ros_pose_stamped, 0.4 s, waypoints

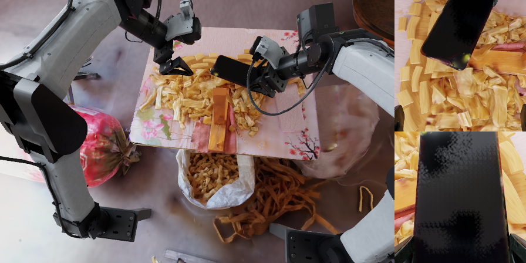R 444 -100 104, 22 58 -78, 94 -35 0, 76. L 451 94 172, 9 -65 -75, -100 -8 -5, 97. Camera 90 10 611, 32 8 -94, 11 -99 -5
right_pose: {position: {x: 0.4436, y: -0.1004, z: 0.1043}, orientation: {x: -0.775, y: -0.540, z: -0.271, w: 0.187}}
right_gripper: {position: 0.0760}
left_pose: {position: {x: 0.4507, y: 0.0937, z: 0.1721}, orientation: {x: 0.683, y: -0.641, z: 0.272, w: 0.221}}
left_gripper: {position: 0.0971}

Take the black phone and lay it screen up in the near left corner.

right_pose: {position: {x: 0.4410, y: -0.0664, z: 0.1243}, orientation: {x: -0.699, y: -0.629, z: -0.245, w: 0.236}}
right_gripper: {position: 0.0351}
left_pose: {position: {x: 0.4499, y: 0.0944, z: 0.1718}, orientation: {x: 0.682, y: -0.643, z: 0.270, w: 0.221}}
left_gripper: {position: 0.0982}
